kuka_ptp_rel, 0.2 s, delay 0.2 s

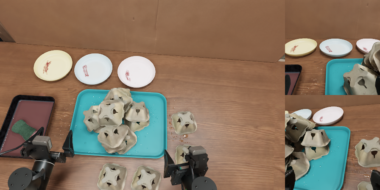R joints 31 13 14 -24 10 17, 212 -160 179, 87 31 -38, 25 -95 -19, 86. L joints 1 2 1 -5 3 0, 243 246 186, 99 -3 -10, -3 -100 0, 94. Camera 51 -42 847, 47 2 -88, 7 -100 2

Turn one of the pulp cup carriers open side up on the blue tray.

R: PTP_REL {A1 7.06, A2 8.71, A3 5.61, A4 -4.46, A5 1.32, A6 9.22}
R: GRIP(85.6)
